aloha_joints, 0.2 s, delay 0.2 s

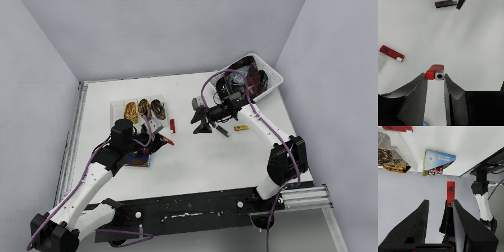R joints 21 94 79 -44 -63 -60, 296 -49 212, -9 91 -40, -99 -13 -7, 40. L joints -29 61 47 -14 31 11, 247 78 216, 42 -82 -40, -88 -48 6, 23. Camera -128 -1 987, 48 -3 -87, -9 -100 -2
[-0.505, 1.069, 0.829, -0.240, 0.543, 0.197, 0.25, 0.359, 1.633, 1.373, -0.764, -1.092, -1.052, 0.44]

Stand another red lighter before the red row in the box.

[-0.546, 1.058, 0.999, -0.692, -0.119, -0.200, 0.13, 0.023, 1.613, 1.485, -1.091, -0.887, -1.179, 0.45]
